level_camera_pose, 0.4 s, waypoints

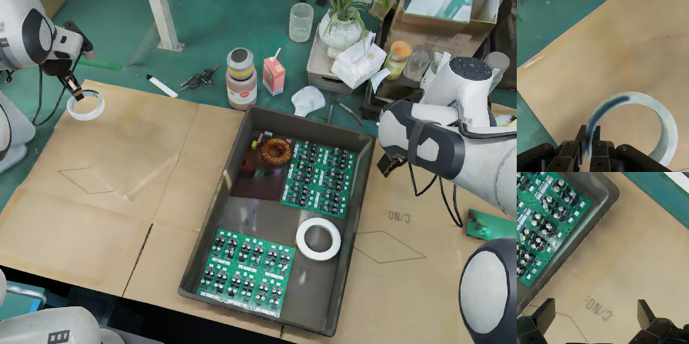R 351 835 444, 1 100 0, 91 -1 41, 88. L -498 835 674, 1 100 1, 64 0 -77, 10. Camera 974, 0 89 46, 100 0 0
R588709361501600500591499541088 L376709419501600501564500423010

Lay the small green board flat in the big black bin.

R617711345500600500570500572088 L376707415501600500566499425000
